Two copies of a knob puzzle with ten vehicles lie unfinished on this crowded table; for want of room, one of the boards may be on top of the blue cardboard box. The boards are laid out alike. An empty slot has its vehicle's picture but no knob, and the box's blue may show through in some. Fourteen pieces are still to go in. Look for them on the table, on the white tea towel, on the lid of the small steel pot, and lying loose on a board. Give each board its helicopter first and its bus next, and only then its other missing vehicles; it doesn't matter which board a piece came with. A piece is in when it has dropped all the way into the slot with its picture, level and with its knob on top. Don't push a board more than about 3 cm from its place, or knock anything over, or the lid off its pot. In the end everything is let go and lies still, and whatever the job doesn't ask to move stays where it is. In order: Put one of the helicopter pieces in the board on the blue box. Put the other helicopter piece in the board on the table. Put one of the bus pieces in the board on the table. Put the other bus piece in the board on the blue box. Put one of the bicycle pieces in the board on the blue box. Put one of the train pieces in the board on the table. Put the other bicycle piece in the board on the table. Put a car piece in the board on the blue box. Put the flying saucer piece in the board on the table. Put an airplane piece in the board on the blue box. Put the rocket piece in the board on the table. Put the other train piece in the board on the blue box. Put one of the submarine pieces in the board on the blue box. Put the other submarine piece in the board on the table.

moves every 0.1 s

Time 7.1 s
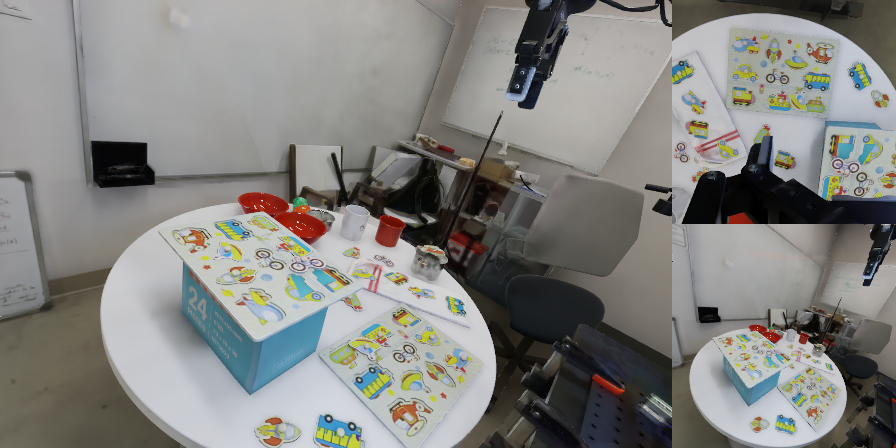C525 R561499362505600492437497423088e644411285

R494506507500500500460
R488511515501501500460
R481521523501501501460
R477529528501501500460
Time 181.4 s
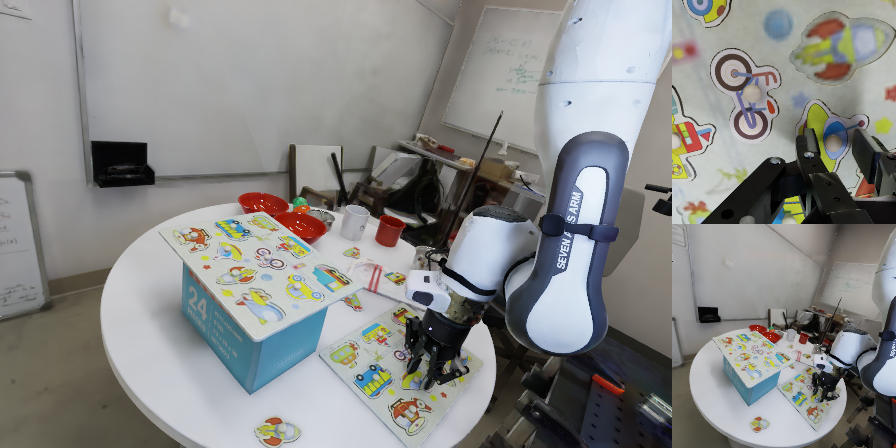C525 R568618355500600500550500413031e582450341

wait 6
R500493500
R500487500
R503475507
R506465514
R513464525
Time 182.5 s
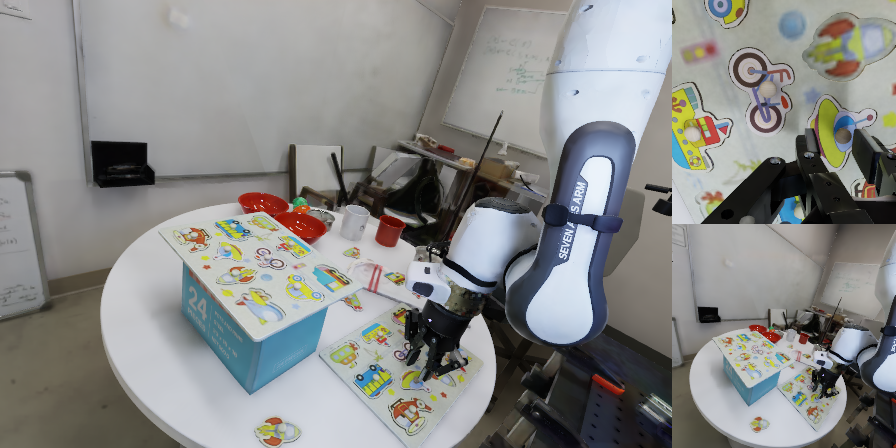C525 R567614359499600502549502413031e585447341

R519467534
R522472539498498498500
R518480528498498498500
R516486530498497498500
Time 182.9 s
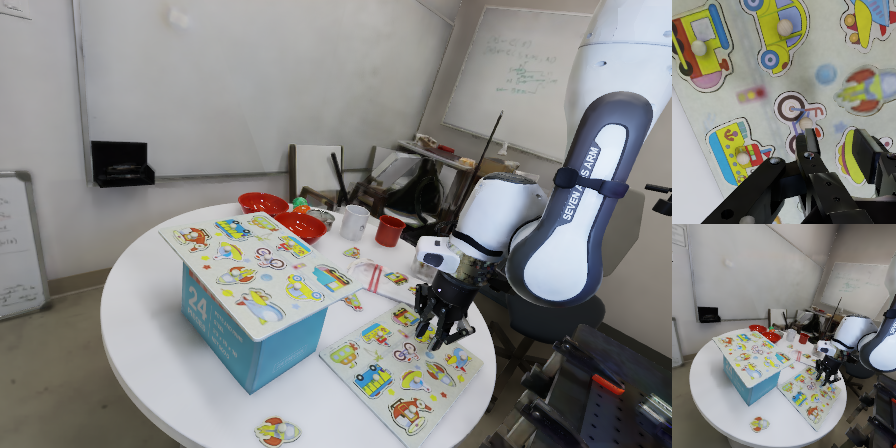C525 R573607370499600502548503412031e595441345

R514490531497497498500
R514492537497497498500
R512493531498497499500
R514494534499497499500
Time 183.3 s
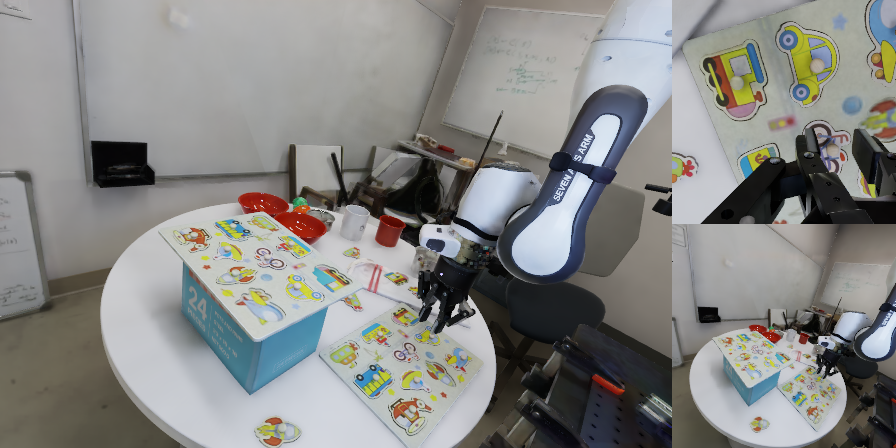C525 R576605380499600502548502412031e603440349

R515495535498497498500
R516496540498497498500
R512497532498497498500
R513498534499498499500
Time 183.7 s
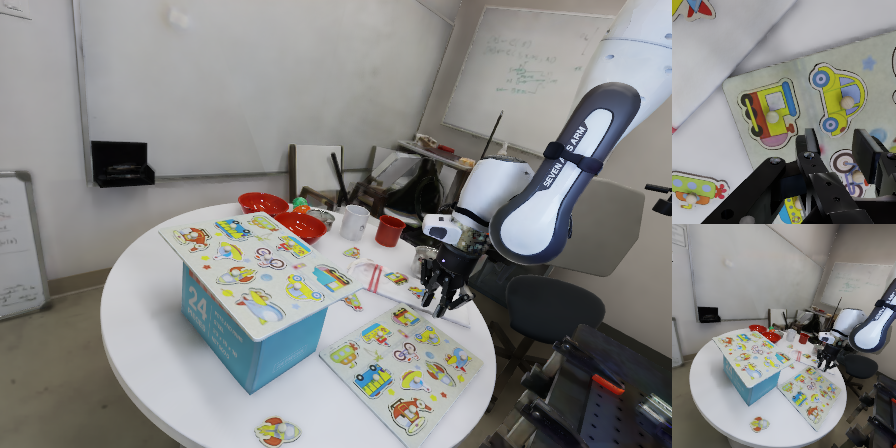C525 R580603391499600502548502413031e610440352

R514501535498498499500
R515502540498497499500
R512504532498497499500
R513506535498498499500
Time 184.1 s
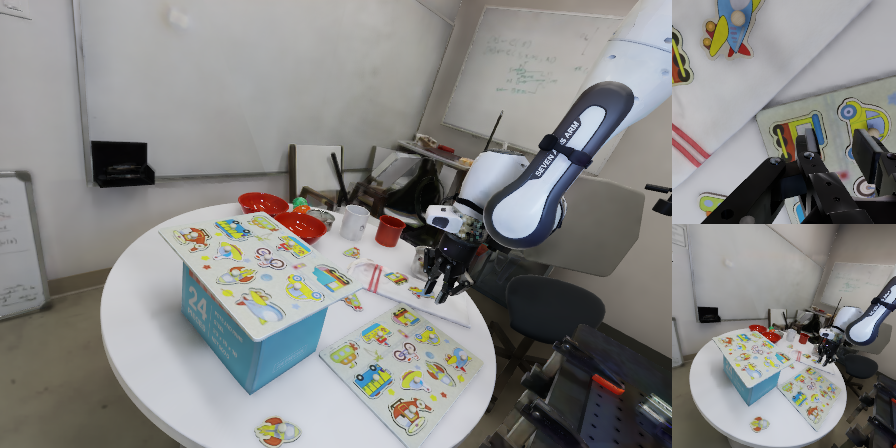C525 R584602402499600503549503413031e616441355

R513507536497498499500
R513507541497498499500
R511506533497498499500
R511509535
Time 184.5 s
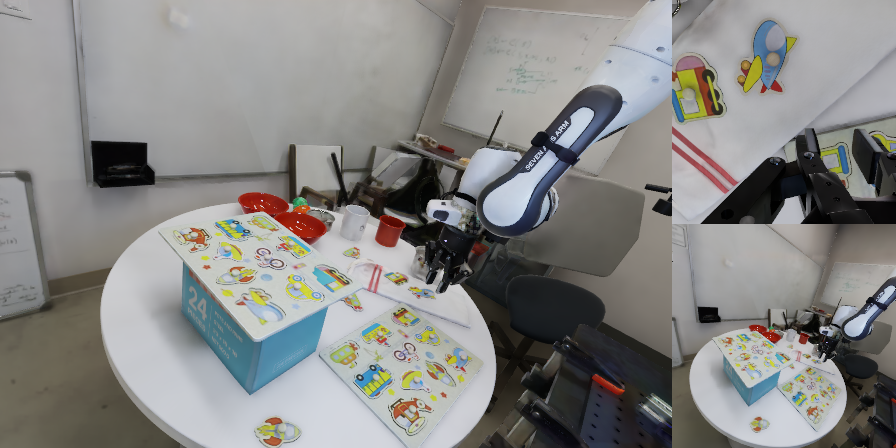C525 R588602412500600503550502413031e620444358

R512511536497499499500
R512513540
R510512532
R508520526
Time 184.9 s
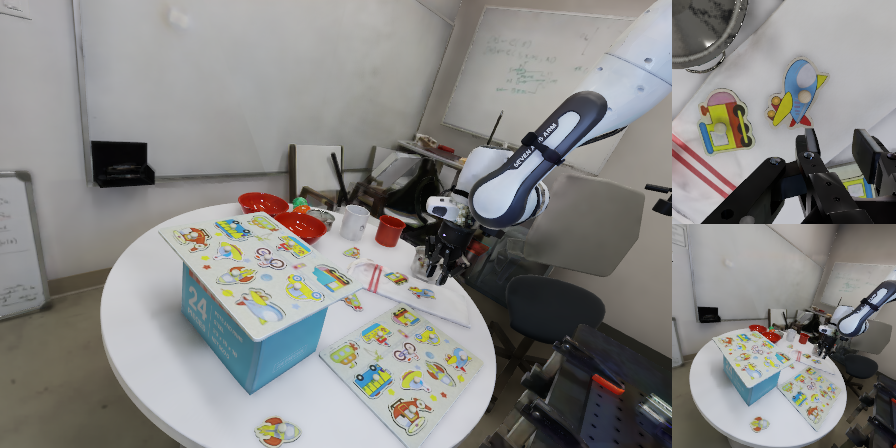C525 R591604423501600503549502413031e623448362

R506525519497499500500
R504528515497499500500
R504527513497499500500
R504521510
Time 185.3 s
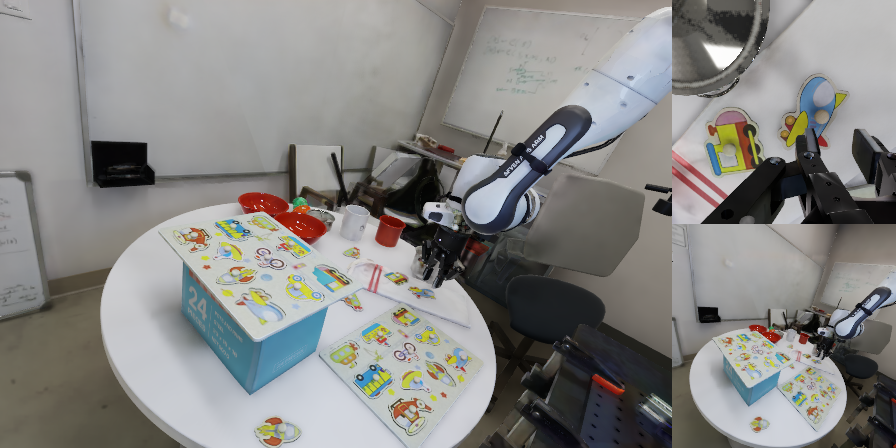C525 R592610426500600502550502413031e623454365

R504518507
R504516505
R504515503
R505515503
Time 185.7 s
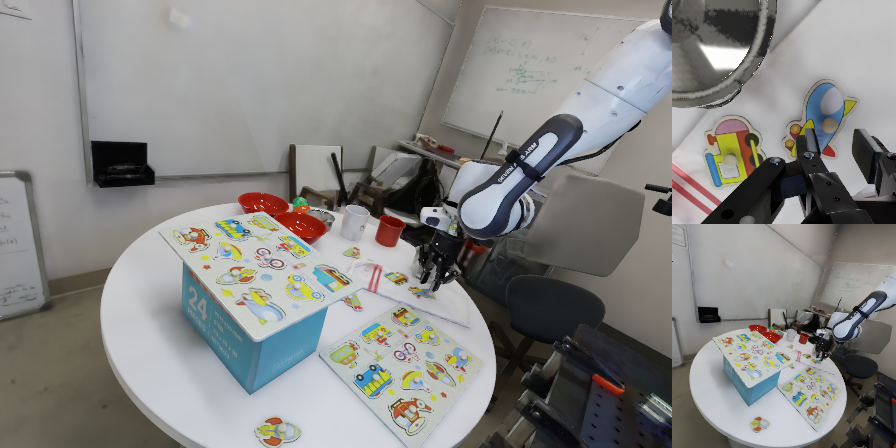C525 R591613427500600502549501413031e623457367

R505515502
R505515503
R505513503
R505510503
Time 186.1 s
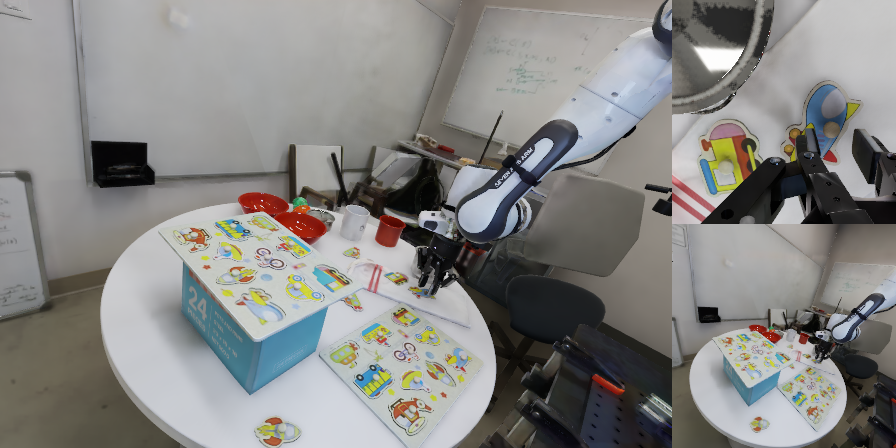C525 R591616427500600501549501413031e623459368

R505508503
R506506503
R506505503
R506505503
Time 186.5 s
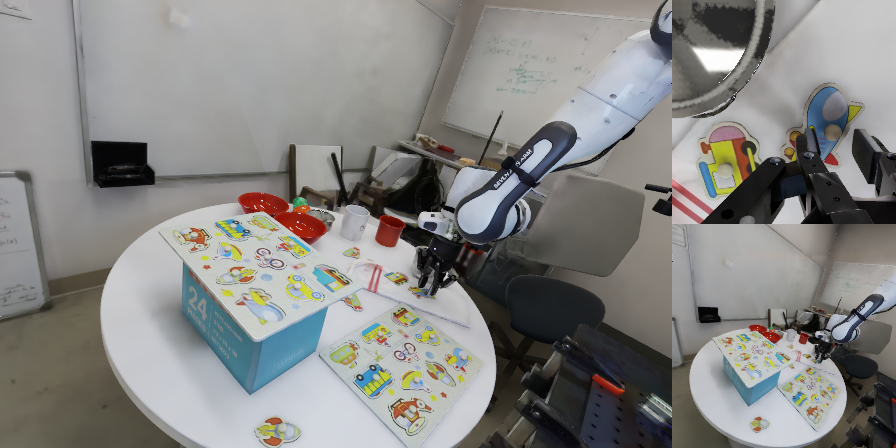C525 R592616428500600501550501413031e623460368

R505505503
R503504501
R502502500
hold
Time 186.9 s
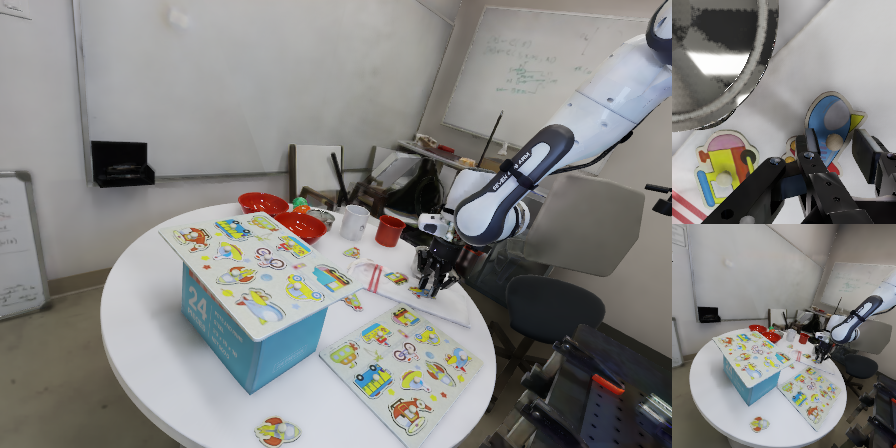C525 R593618428500600500550500413031e623461369

hold
hold
hold
hold
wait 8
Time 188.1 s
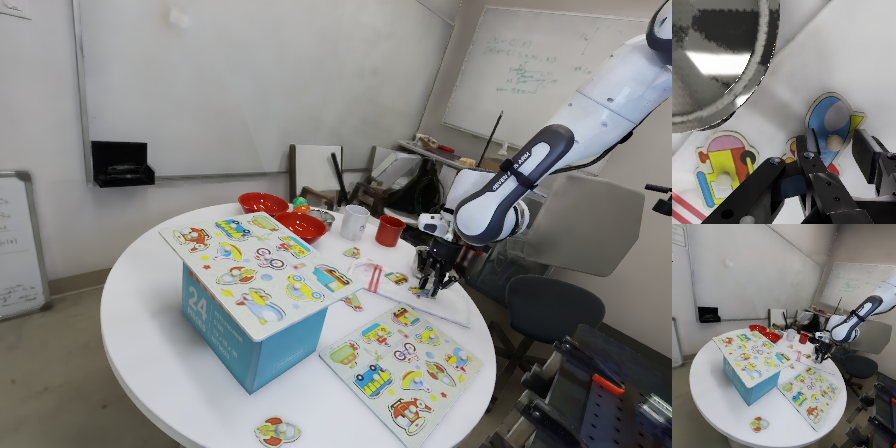C525 R593618428501600500550500414031e624461369

R500499499500500500470
R500499499500500500470
R500499499500500500473
R500499499500500500484
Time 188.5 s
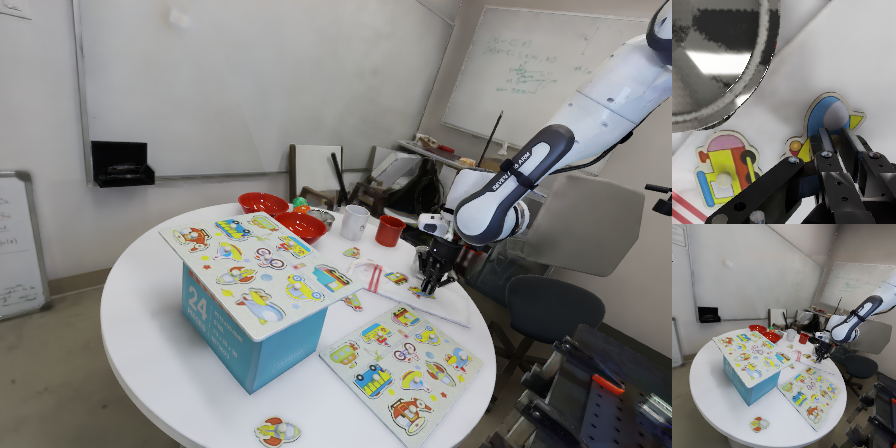C525 R593618428501600500550500414012e624461369

R501499499500500500488
R501499499500500500488
R501499499500500500488
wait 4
R500493500
R500487500
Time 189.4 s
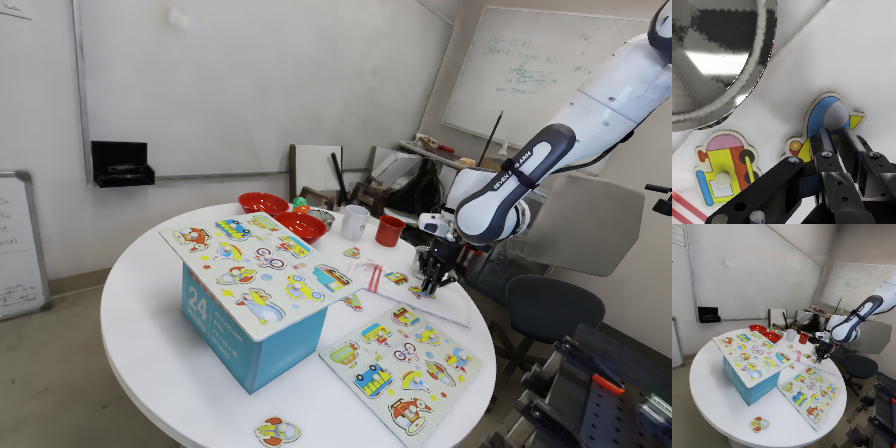C525 R593617428501600500550500414012e624460368

R497473498500503500490
R496461496500507500490
R486448485500510500490
R476440475500512500490
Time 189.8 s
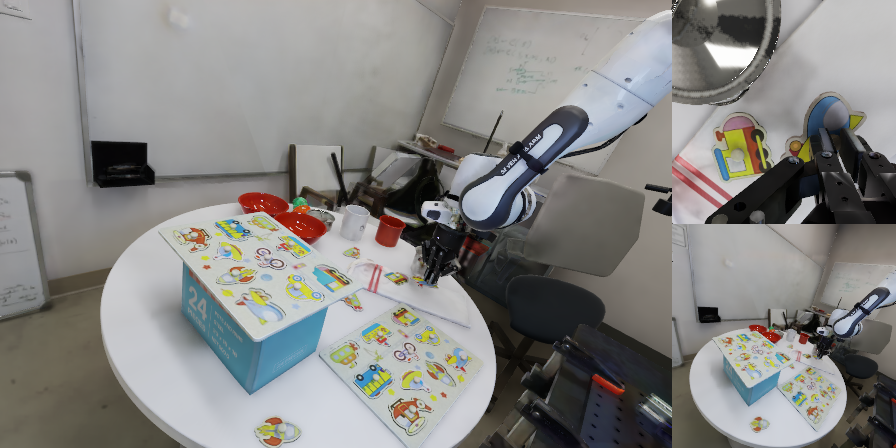C525 R590607428500600501547501412012e624453364

R465439463499513500490
R459442456499514499490
R460453456499513499490
R463463459499512499490
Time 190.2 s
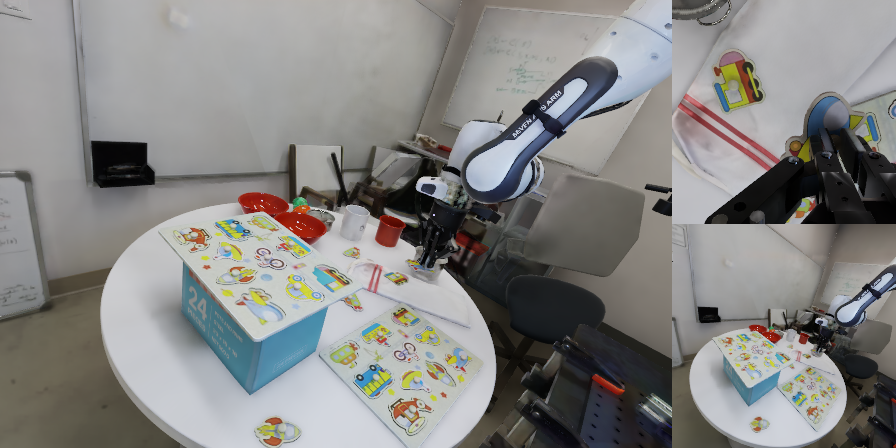C525 R578591417500600500538500407012e620440355

R467470464500511500490
R478480475500509500490
R478482477500509500490
R475482476500510500490
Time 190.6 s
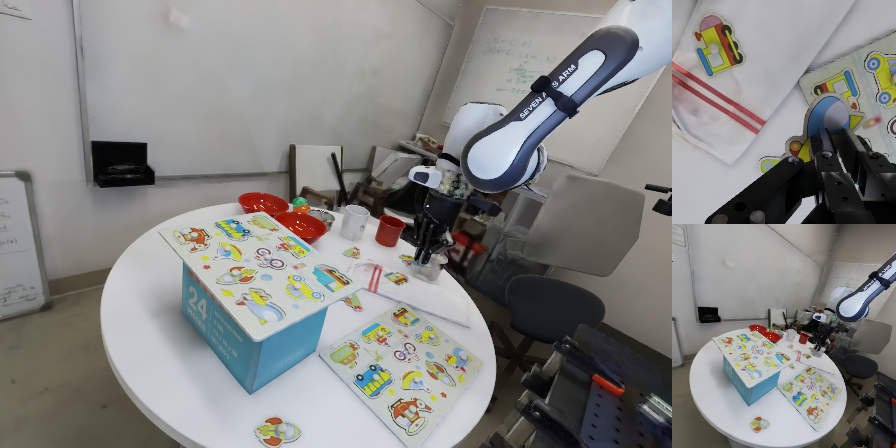C525 R570585408501600500532500405012e617433348

R469480473500510500490
R473483478500509501490
R471482477500509501490
R470482476500509501490
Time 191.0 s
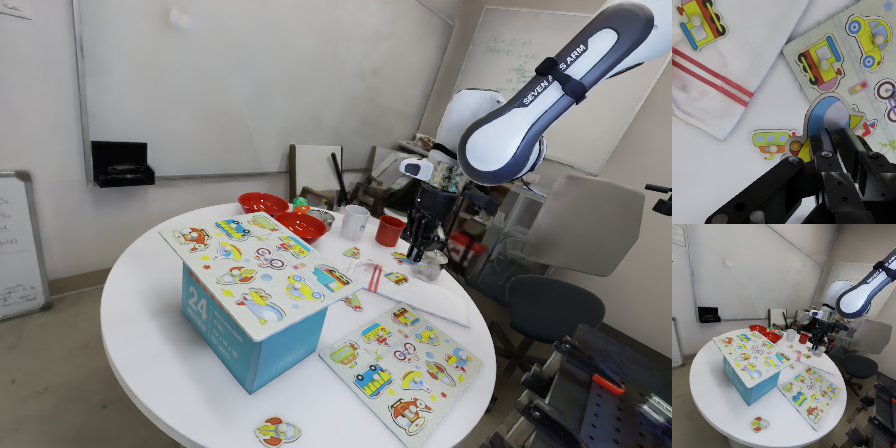C525 R562580400501600500526500403012e614430343

R467481473500510500490
R472484478500508500490
R470483477500509500490
R469483476500509501490
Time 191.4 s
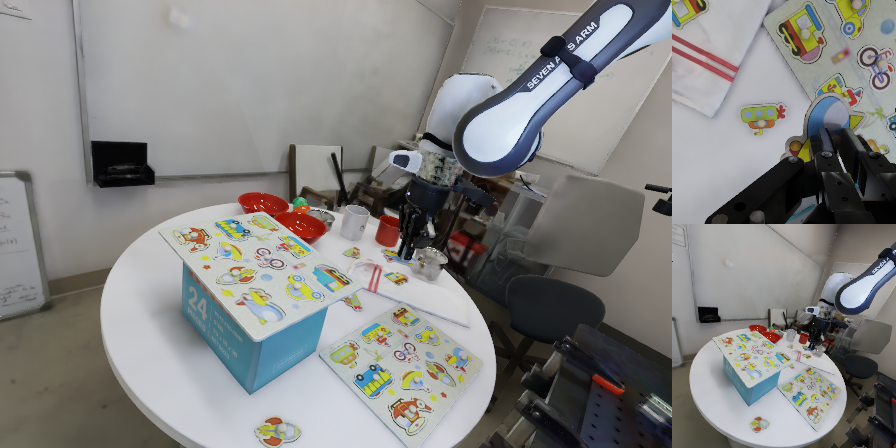C525 R554576393501600501520500402012e611427338

R466483473500510501490
R471486478500509501490
R470485477499509501490
R468485476499509501490
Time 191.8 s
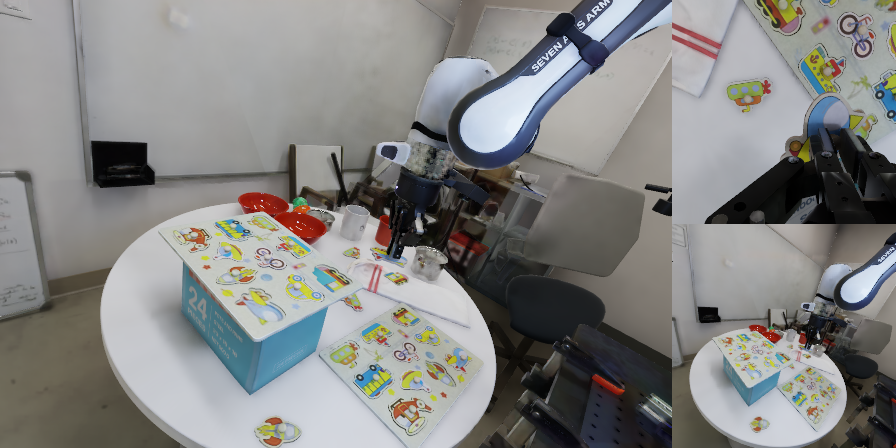C525 R546573385501600500514500401012e609425333

R464484473500510501490
R469486478500508501490
R468486476500509501490
R466486476499509501490
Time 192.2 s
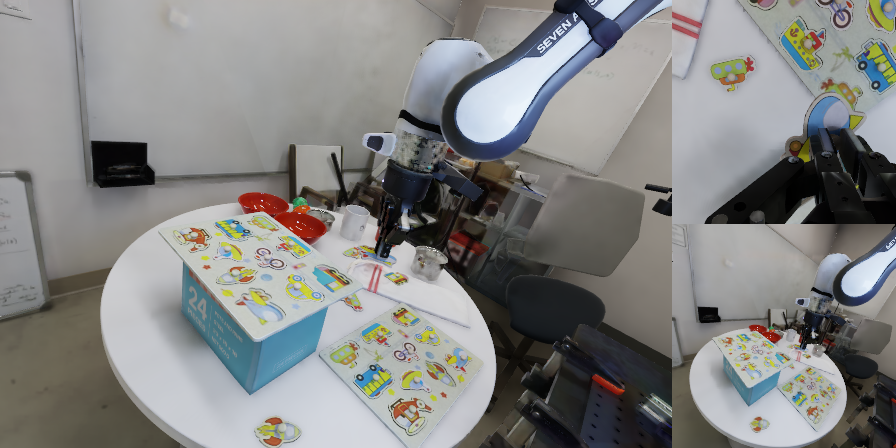C525 R538569377501600501509501400012e606424329

R463485473499510501490
R468487479499509501490
R465486478499509501490
R463486477499509501490
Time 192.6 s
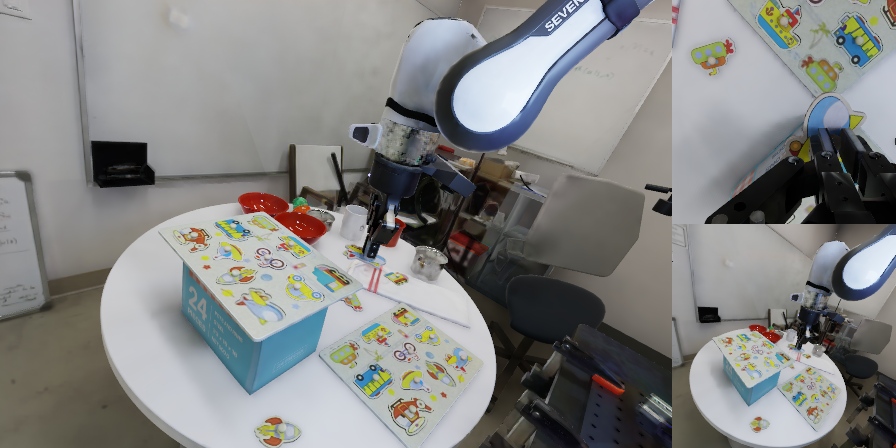C525 R530566369501600501503501400012e605423326

R458485474499510501490
R464487479499508501490
R463487478499509501490
R462487477499509501490
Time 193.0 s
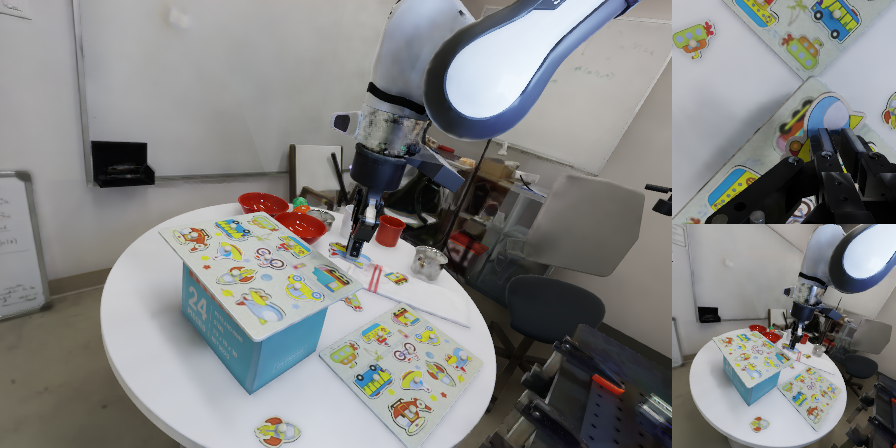C525 R522563362502600501497501400012e602422323

R458486474499510501490
R463488478499509501490
R461490476499509501490
R460492475498509501490
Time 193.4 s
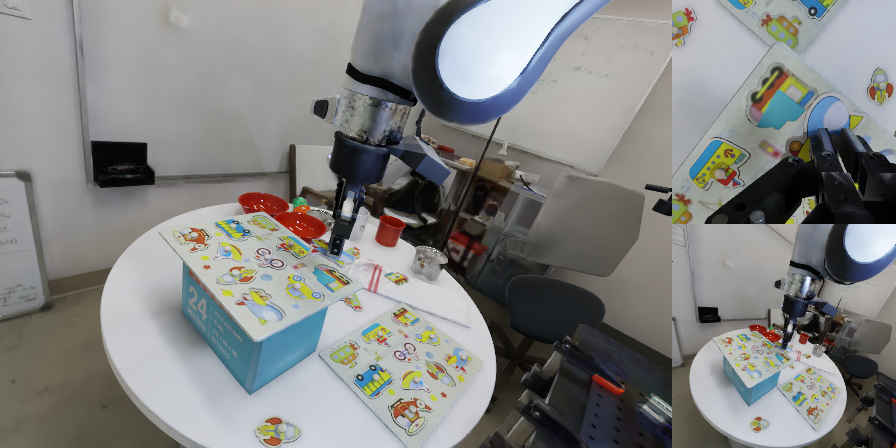C525 R513560355501600502491502400012e600422320

R456493471498510501490
R461496477498508501490
R460505475498508501490
R458513475497509501490
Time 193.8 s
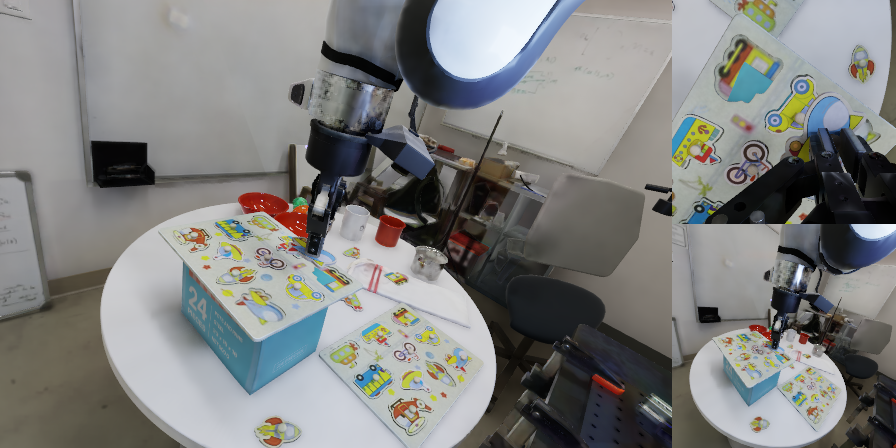C525 R505557347501600502485502401012e597423318

R456519474497510500490
R462518480498508500490
R468524487498508500490
R475528495499508500490
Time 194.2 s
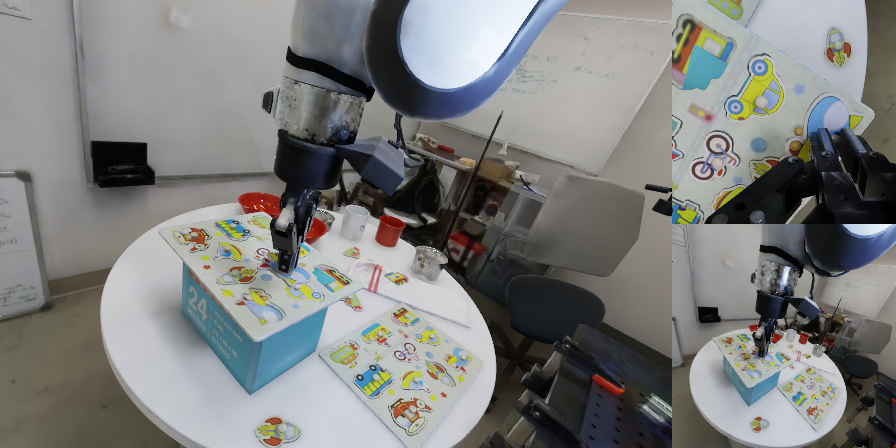C525 R498561339501600500479500402012e592426319

R479529500500507500490
R480528502500507501490
R480525502501506502490
R480519502501505502490
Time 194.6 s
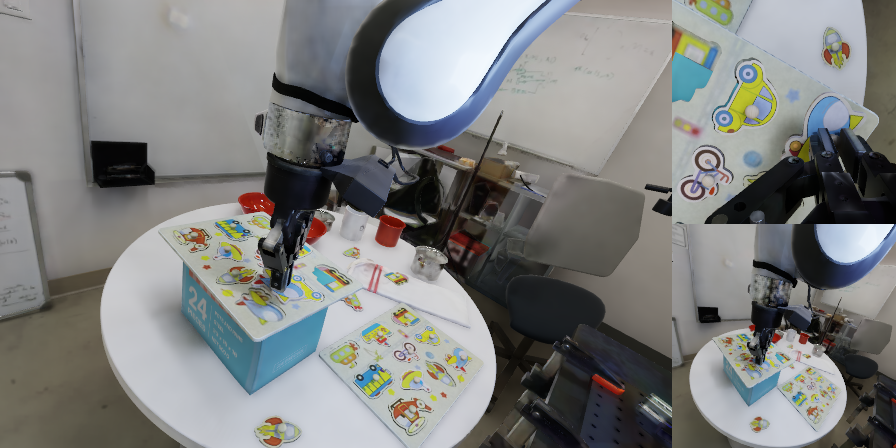C525 R497567338503600499474500403012e588430321

R481517503501505502490
R482515503501505503490
R482516504501506503490
R483517504501506503490
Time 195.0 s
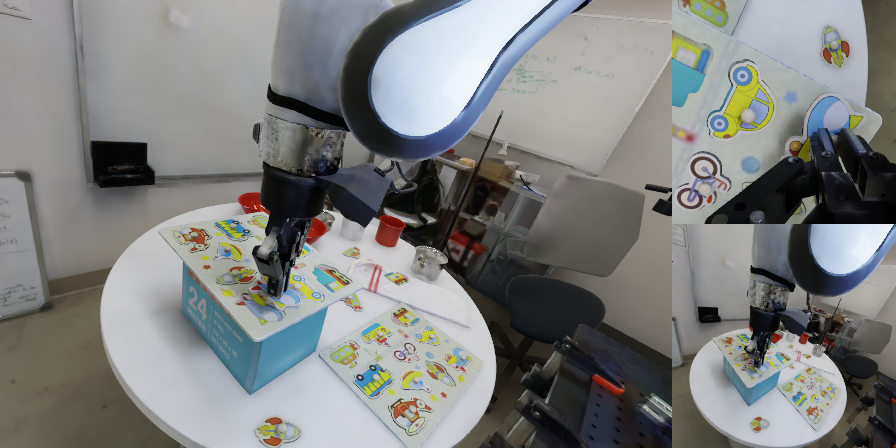C525 R497570338503600499471500404012e586431321

R483518504501506503490
R483517504501505503490
R483514504501504503490
R484511504501503503490
